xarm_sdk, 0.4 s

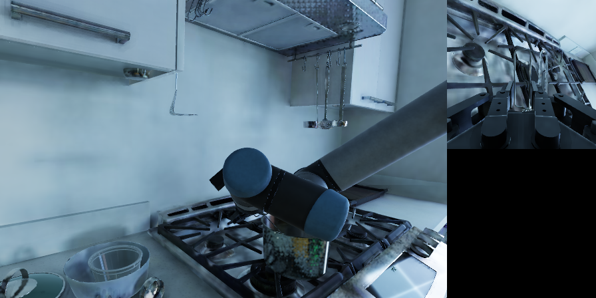R 658 276 169, 56 -68 -48, -30 -70 65, 21. Camera 228 743 371, 76 -64 -8, -64 -77 4
arm.set_servo_cartesian([658.1, 276.3, 169.2, 126.4, -36.5, 16.1])
arm.set_gripper_position(209)

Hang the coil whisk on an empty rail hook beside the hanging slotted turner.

arm.set_servo_cartesian([674.1, 279.9, 271.7, 133.7, -42.4, 23.6])
arm.set_gripper_position(0)
